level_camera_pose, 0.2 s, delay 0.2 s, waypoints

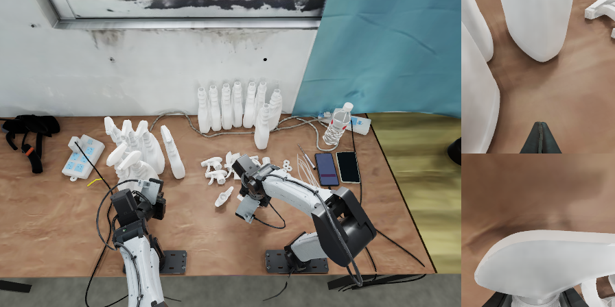R 96 844 368, 4 97 24, -88 -8 47, 30. L -241 825 362, 22 59 78, 96 -1 -26, 0. Camera 899, 1 84 55, 100 -1 0
R524711342504597524412492547030 L440706340522559578596499474000

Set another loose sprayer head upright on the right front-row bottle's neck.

R529699342497598520427484566000 L440706340522559578596499473000
